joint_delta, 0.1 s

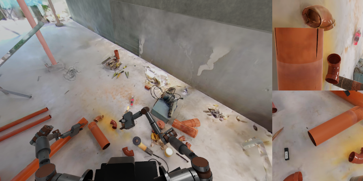R joints -46 93 73 -75 60 90 -56, 442 76 480, -13 78 -61, 99 17 1, 72. L joints -145 -40 39 43 -65 38 62, 579 600 184, 70 -41 -58, 39 -45 80, 72. Camera -47 -55 1486, 69 -2 -73, -4 -100 0

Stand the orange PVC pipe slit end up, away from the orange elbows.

R497500499498500500501500 L506488492487497492504500
